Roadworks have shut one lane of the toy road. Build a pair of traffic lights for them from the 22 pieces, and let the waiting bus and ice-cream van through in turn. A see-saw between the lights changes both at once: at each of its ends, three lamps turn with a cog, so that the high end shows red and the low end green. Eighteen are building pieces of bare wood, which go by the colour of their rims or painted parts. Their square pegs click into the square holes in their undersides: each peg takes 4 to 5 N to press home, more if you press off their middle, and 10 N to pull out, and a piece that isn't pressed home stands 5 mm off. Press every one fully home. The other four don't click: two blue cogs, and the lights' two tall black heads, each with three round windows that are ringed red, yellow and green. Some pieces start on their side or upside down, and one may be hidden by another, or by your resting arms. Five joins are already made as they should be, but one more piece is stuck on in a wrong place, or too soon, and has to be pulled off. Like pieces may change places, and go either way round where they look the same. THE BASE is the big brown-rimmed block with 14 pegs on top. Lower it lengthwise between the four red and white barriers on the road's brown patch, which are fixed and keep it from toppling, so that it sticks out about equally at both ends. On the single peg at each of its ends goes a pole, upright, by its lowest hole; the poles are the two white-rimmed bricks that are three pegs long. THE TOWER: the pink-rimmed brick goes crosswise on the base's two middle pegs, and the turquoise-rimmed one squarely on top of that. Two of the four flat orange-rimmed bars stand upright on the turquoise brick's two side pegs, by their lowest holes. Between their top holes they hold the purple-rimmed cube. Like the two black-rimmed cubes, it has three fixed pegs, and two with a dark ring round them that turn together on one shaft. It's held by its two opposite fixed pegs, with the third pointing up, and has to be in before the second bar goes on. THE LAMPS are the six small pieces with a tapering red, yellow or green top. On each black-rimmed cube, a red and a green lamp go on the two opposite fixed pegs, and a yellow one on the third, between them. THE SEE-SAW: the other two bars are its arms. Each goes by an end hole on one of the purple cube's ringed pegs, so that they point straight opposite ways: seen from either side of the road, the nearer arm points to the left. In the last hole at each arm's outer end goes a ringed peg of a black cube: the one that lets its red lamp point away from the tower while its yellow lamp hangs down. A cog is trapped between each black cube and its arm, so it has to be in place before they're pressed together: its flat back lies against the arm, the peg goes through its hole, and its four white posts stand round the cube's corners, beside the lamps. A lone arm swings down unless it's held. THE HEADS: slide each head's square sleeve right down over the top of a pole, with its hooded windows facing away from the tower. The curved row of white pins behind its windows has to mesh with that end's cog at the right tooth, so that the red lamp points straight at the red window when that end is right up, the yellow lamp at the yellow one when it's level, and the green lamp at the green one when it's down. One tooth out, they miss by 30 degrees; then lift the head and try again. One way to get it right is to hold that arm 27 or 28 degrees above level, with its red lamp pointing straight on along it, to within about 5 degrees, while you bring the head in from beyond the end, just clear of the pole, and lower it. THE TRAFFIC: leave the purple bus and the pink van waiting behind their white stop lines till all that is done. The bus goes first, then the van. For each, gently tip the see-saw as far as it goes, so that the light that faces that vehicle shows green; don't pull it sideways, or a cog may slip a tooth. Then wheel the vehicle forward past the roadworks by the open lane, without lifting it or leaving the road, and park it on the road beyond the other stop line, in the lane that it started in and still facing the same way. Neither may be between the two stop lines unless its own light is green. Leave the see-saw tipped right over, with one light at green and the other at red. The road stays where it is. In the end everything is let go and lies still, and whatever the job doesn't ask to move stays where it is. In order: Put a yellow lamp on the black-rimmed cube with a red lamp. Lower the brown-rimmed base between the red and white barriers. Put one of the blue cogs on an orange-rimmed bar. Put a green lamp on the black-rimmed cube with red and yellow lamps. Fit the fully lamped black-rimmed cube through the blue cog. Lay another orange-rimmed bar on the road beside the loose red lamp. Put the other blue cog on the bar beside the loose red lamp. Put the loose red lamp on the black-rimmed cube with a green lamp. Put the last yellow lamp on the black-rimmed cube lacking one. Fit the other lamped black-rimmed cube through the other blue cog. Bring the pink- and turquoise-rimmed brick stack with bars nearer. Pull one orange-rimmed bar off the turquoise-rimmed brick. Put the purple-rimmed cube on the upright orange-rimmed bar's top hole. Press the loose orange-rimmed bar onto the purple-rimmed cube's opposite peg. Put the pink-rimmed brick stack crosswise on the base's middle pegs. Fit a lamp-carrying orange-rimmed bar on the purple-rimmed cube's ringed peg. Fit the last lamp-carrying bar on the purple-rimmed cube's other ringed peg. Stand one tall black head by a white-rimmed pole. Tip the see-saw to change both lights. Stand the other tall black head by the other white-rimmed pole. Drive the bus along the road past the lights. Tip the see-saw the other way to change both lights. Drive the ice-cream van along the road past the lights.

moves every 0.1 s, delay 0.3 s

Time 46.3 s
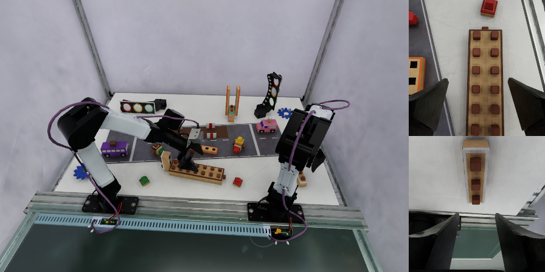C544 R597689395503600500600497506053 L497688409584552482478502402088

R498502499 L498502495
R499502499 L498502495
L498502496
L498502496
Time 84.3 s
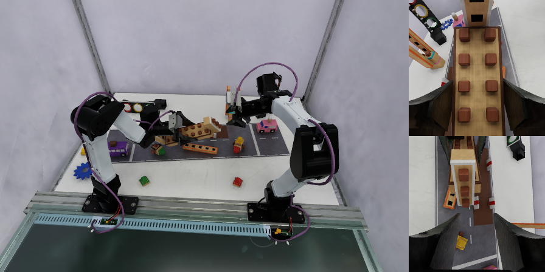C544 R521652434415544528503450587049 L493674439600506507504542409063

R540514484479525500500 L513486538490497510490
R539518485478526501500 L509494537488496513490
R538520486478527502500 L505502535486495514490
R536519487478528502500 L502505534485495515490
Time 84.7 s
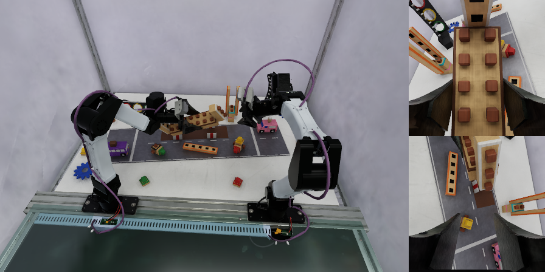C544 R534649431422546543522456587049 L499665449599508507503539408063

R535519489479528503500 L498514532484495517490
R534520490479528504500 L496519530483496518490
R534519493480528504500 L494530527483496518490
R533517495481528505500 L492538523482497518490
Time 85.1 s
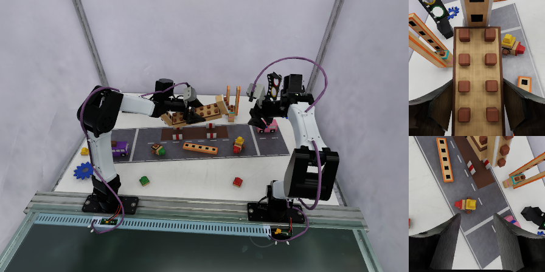C544 R545648429433550555544466583049 L503664459597522508502527404063

R525516495484521504500 L492532514486498514490
R526512498485522505500 L492533510488499512490
R527509500486524505500 L493530509491500510490
R532506503487527506500 L496524509495501506490
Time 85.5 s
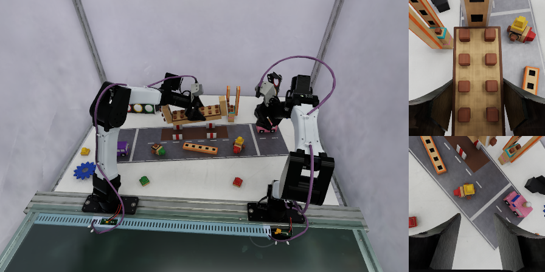C544 R553649428444554563562476575049 L503672467592538508503513401063

R534506506487529506500 L497522509498501503490
R535505509488530506500 L497514506
R533504510490528506500 L499505505
R528503510493523505500 L500500505502501498490
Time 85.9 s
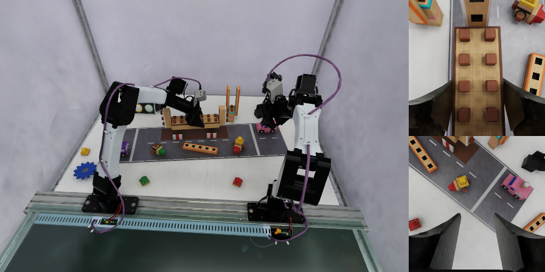C544 R560650429457558569578486561049 L501687469586551503504499400063

R526503509494521504500 L500498505503501497490
R523503509495518504500 L500498504502501497490
R521502508496516503500 L500498503502501498490
R520502508497514503500 L499499502
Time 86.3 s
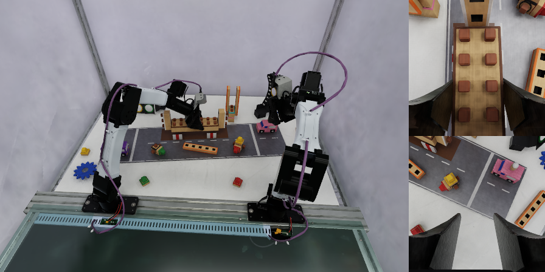C544 R568649431470561573590494543049 L501690470585553503504498400063

R518502507497513502500 L499500502
R518502507497512502500
R518503507497512502500
R517503506497511502500
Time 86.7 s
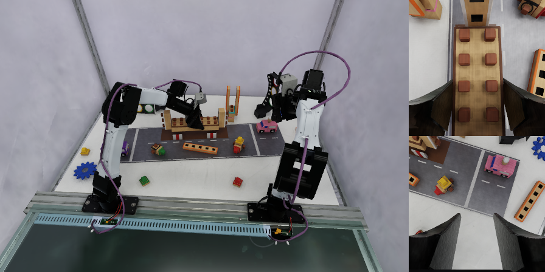C544 R571649432476561575594497533049 L501690470585552504504500400063

R514504505497509501500
R511504504498507501500
R510504503498505500500
R509504503498505500500
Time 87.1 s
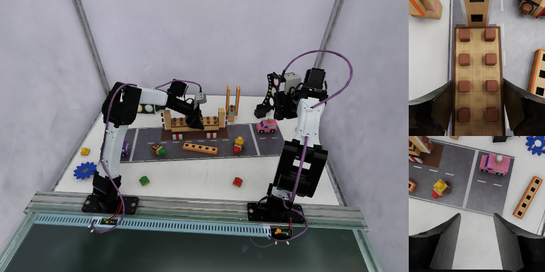C544 R574648433480562576597499525049 L501690470585552504504500400063

R509505502498504500500 L501498498
R509505502498504500500 L502498497
R509504503498504500500 L502498497
R508504503498504500500 L502498497
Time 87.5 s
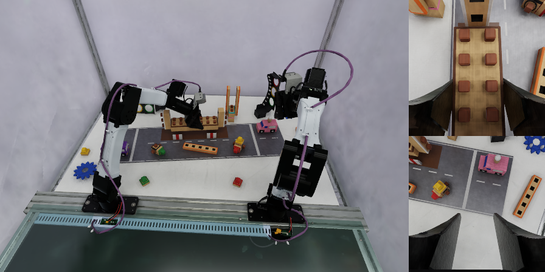C544 R574648434482562576597500523049 L500690472585552505505501400063

R508504503498504500500 L502499497
R508505502498504500500 L502498497
R508505502498504500500 L502498497
R508505502498504499500 L502499496
R508505502498504499500 L502499497
R508505502498504499500 L502499497
R507504502498503500500 L502499496
R507504502498503500500 L502499496
R506504502498503500500 L502499496
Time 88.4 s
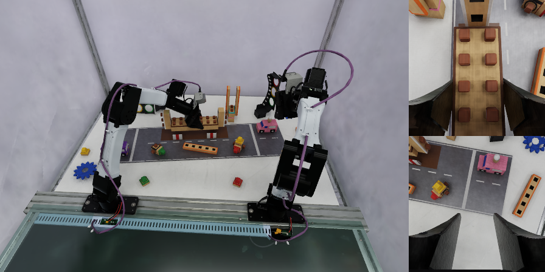C544 R575648434482562577597500522049 L500690472585552505505501400063

R506504502 L502499496
R506503502 L502499496
R506503502 L501499497
R506503502 L501499497
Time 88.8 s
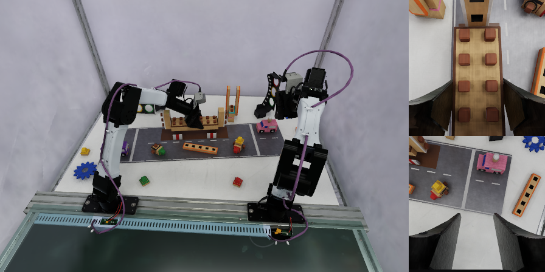C544 R575648434483562576598500522049 L500690472585552505505501400063

R505503502 L501499498
R505503502 L501499498
R505503502 L501499498
R505503502 L501499498
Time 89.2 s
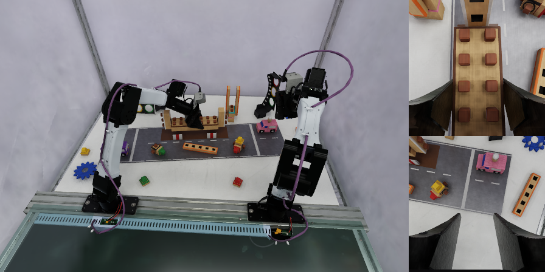C544 R575649434483562576598500521049 L501690471586551504504501400063

R505503502 L501502498
R505502502 L501505498
R504501501 L501508498
R503500501 L500511499
L501509499
L501505499
hold
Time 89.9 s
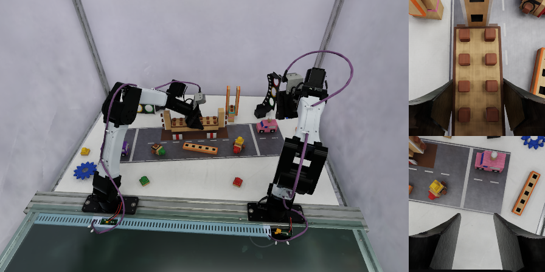C544 R576649434484564576598501520049 L501691471586551504504501400063

hold
hold
hold
hold
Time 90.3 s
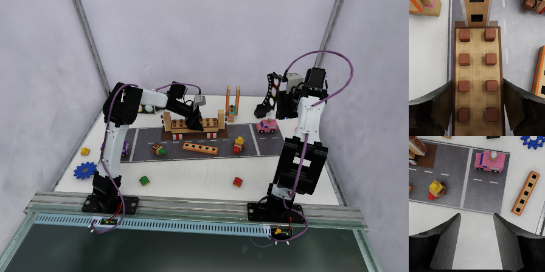C544 R576649434484563576598500520049 L501692471586551503504500400063

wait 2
L501500500
L501501500
L500504500
L500506500
L500510499
L500512500
L500514500
